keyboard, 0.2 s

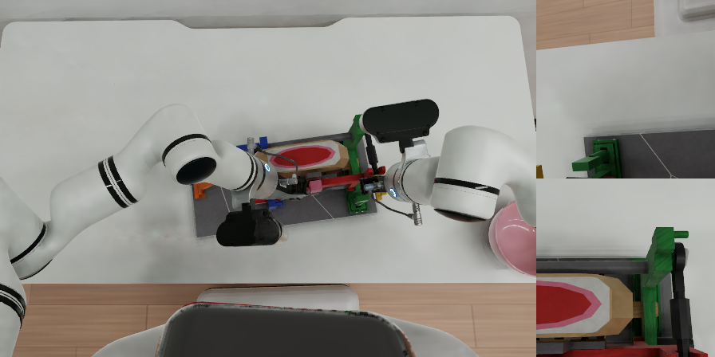R 181 714 151, -1 98 20, 98 -2 17, 28. L 36 745 134, 43 90 0, -90 43 0, 0. Camera 861, -2 98 22, 100 2 0

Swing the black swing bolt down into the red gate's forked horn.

R> r1 w1 x6 L> r2 s1
